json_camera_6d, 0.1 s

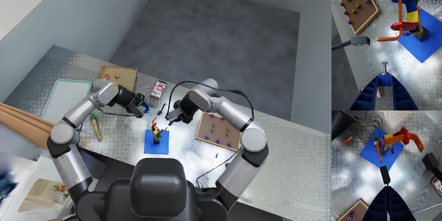R 51 49 977, -37 45 81, -51 -83 23, 3. L -113 -5 1026, 56 36 75, -66 74 13, 21. Camera 1193, 2 -43 -90
{"right": {"position": [0.051, 0.049, 0.977], "rotation": [-0.777, 0.323, -0.540, -0.507, -0.830, 0.233], "gripper": 0.003}, "left": {"position": [-0.113, -0.005, 1.026], "rotation": [0.507, 0.566, -0.650, -0.657, 0.742, 0.133], "gripper": 0.021}}

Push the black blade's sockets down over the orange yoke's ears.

{"right": {"position": [0.047, 0.054, 0.978], "rotation": [-0.778, 0.323, -0.540, -0.507, -0.830, 0.234], "gripper": 0.000}, "left": {"position": [-0.113, -0.005, 1.026], "rotation": [0.508, 0.566, -0.650, -0.657, 0.742, 0.134], "gripper": 0.000}}
